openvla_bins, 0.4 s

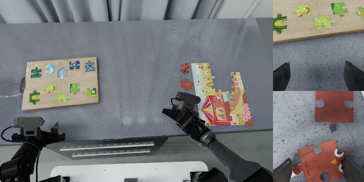R 193 101 890, 10 -1 100, 95 29 -9, 57. L -332 128 760, -5 -37 93, 100 1 6, 69. Camera 859, 3 -41 -91

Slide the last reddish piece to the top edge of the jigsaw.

148 143 120 123 132 136 129 128 128 128 129 128 129 172
